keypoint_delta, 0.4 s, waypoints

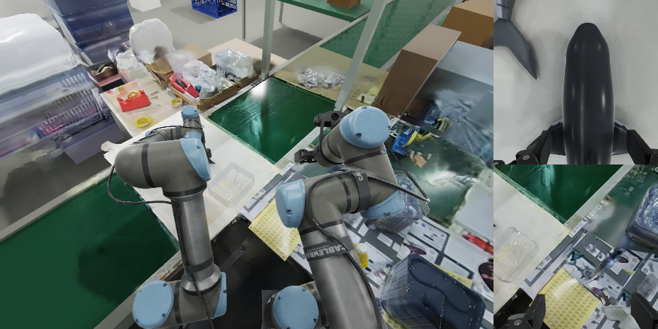R 217 541 439, 3 88 48, 100 -1 -4, 88. L -239 940 792, 0 100 0, -79 0 62, 79. Camera 972, 0 78 62, 100 -1 0

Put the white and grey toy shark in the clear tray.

L500499500534501473468501526
